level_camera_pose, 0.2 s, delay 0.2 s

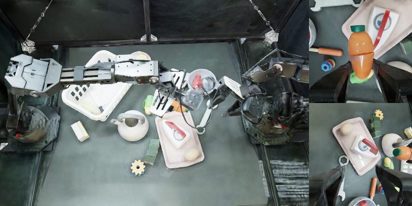R 198 687 302, -58 76 -28, -81 -50 31, 51. L 49 681 326, 28 96 4, -46 17 -87, 27. Camera 862, -2 90 44, 100 2 0
R549672326442576472419450531051 L512670331528596504454517413027

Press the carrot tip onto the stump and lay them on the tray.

R563669346462589475413476544052 L522692334522595477418505442015
